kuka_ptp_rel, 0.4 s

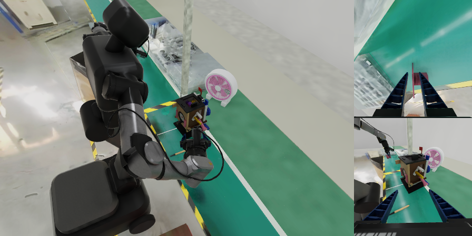R joints 21 -75 8 -91 19 -62 -34, 270 -288 195, 40 86 -33, 91 -41 3, 85. L joints -9 74 -22 -54 -101 -50 -33, 255 690 55, 15 24 -96, -51 -81 -28, 29. Camera -130 -892 1081, 31 62 -73, 90 -43 1

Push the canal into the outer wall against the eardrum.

R: GRIP(85.6)
L: PTP_REL {A1 -5.40, A2 -4.99, A3 -1.06, A4 9.82, A5 -0.39, A6 0.88, A7 5.90}
L: GRIP(0.0)
